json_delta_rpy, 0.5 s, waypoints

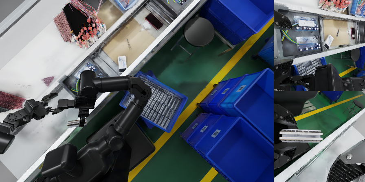R 207 -94 946, -19 66 -73, 78 -35 -52, 28. L 367 -109 1014, 4 -64 -77, -100 -1 -4, 41. Camera 70 -437 1828, 7 -6 -100, -63 -77 0

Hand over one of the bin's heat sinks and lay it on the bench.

{"right": {"position": {"x": 0.3, "y": 0.3, "z": 0.5}, "rotation": {"roll": 0.1, "pitch": -0.2, "yaw": 0.0}, "grip": 0.00}, "left": {"position": {"x": -78.4, "y": 34.8, "z": -33.4}, "rotation": {"roll": 8.0, "pitch": 21.6, "yaw": -19.2}}}
